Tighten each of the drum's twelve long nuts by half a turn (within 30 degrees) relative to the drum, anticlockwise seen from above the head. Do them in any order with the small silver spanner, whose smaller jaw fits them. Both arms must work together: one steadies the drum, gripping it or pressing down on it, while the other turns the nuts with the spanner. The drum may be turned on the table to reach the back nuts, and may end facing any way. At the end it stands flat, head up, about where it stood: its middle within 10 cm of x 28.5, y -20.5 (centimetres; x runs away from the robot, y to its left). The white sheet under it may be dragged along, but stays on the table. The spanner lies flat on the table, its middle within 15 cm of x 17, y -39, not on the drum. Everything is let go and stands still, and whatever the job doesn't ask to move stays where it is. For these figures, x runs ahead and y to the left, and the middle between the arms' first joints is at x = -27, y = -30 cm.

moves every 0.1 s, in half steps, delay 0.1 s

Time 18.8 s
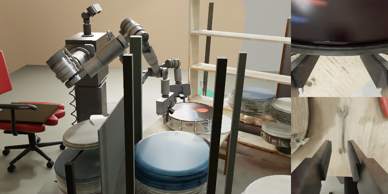C520 R528700678504600504451506413019e491566631 L558709758509596474405501470050e491668818

R480564507501500499500 L500500500500500500530
R487560504e521554487 L500500500500500500530
R492554500e522556480 L500500500500500500530
R491540502 L500500500500500500530
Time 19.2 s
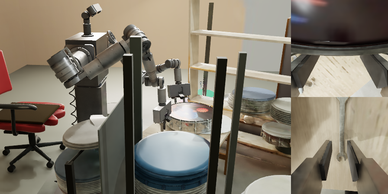C520 R524715680505600507451508413018e494575632 L558709758509596474405501470050e491668818

R496526501 L500500500500500500530
R499514499e508520485 L500500500500500500530
R499504499e507514483 L500500500500500500530
L500500500500500500530
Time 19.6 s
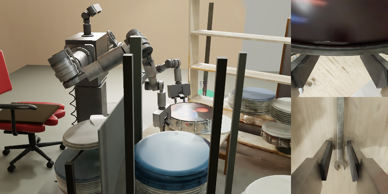C520 R523719680504600507451508413018e496581631 L558709758509596474405501470050e491668818

L500500500500500500530
L500500500500500500530
L500500500500500500530
R499500501 L500500500500500500530
R497500503 L500500500500500500530
Re505510485 L500500500500500500530
R500502500e505512485 L500500500500500500530
